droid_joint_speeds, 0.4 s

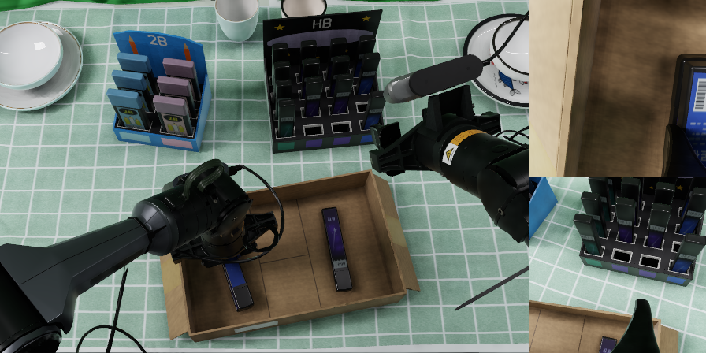R joints 24 73 -62 -1 40 3, 332 -155 237, 62 26 -74, 36 -93 -3, 61. L joints -45 105 -66 3 55 -68, 237 64 33, 0 0 -100, 36 -93 0, 22. Camera 4 -2 851, 39 2 -92, 1 -100 -1

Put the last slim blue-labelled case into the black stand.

[-0.05, -0.33, 0.21, 0.43, 0.08, -0.71, 0.39, 0.00, -0.20, -0.16, -0.08, 0.27, -0.01, 1.00]
